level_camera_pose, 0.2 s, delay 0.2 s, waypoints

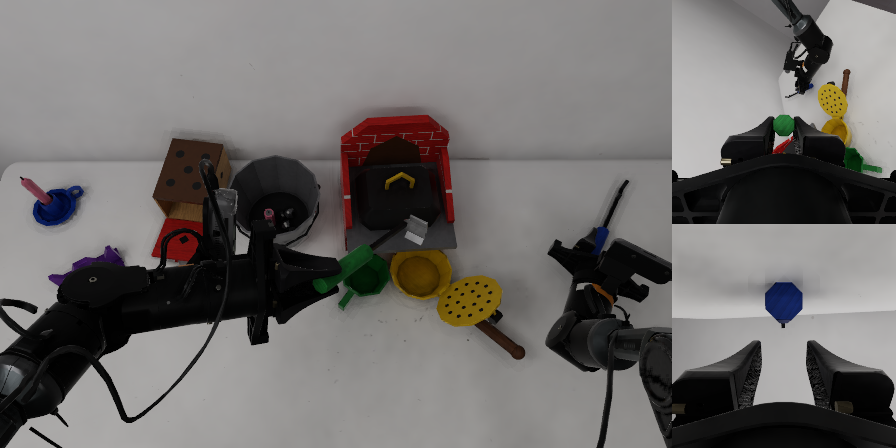R 424 728 321, 50 35 79, -85 -1 53, 36. L -14 499 182, 93 29 24, -12 84 -53, 19. Camera 776, 0 90 44, 100 0 0
R606682330550535579415499553036 L497625296593529524488584447019

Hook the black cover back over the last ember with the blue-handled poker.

R606683331549535580415501552036 L497625296593529524488584447000
